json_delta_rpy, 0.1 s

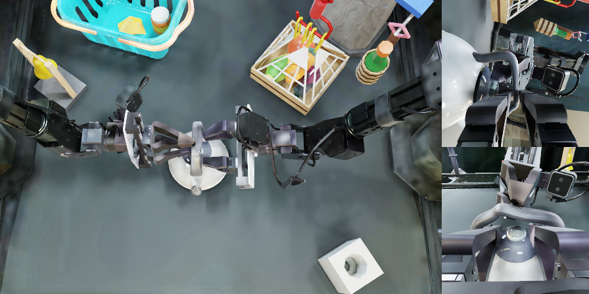R -15 19 91, 2 98 -21, 100 -2 -1, 31. L -13 41 116, 0 -100 0, 20 0 98, 7. Camera -242 -14 848, 29 0 -96, 0 -100 0

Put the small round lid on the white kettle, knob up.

{"right": {"position": {"x": -1.0, "y": -6.1, "z": 2.7}, "grip": 0.60}, "left": {"position": {"x": -0.3, "y": -0.6, "z": 2.9}, "rotation": {"roll": 0.0, "pitch": 0.2, "yaw": 0.1}, "grip": 0.00}}
